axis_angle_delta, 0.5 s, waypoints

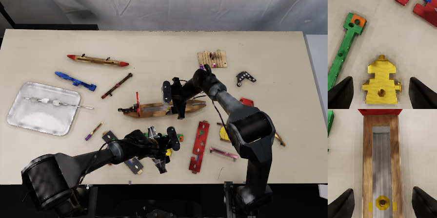R 345 -33 58, -7 50 -86, 99 11 -1, 64. L 165 -15 57, 9 -33 -94, -96 -29 1, 58. Camera 7 2 933, 34 -2 -94, 0 -100 2

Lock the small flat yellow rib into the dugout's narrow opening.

right position: 0.0 0.0 0.0; gripper: 6.4
left position: 0.4 -1.5 -3.9; rotation: -0.48 -0.87 0.10 0.1; gripper: 5.7
